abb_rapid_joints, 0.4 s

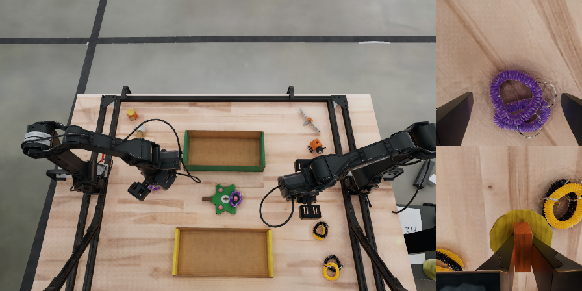R joints 13 81 48 -58 0 13, -47 -258 81, 1 1 -100, 100 -1 1, 12. L joints 6 89 43 -46 4 39, 12 243 33, -7 2 -100, -83 55 7, 74. Camera -301 6 1047, 41 1 -91, 0 -100 -1
T_ROB_R: MoveAbsJ [13.1,80.5,48.1,-58.2,0.1,12.9], vmax, fine, tool0;
T_ROB_R: g_MoveTo 11.8;
T_ROB_L: MoveAbsJ [6.5,89.4,43.2,-45.8,3.8,39.2], vmax, fine, tool0;
T_ROB_L: g_MoveTo 73.9;

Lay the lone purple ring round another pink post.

T_ROB_R: g_MoveTo 0.0;
T_ROB_L: MoveAbsJ [6.1,91.7,41.3,-41.8,3.6,39.0], vmax, fine, tool0;
T_ROB_L: g_MoveTo 73.5;
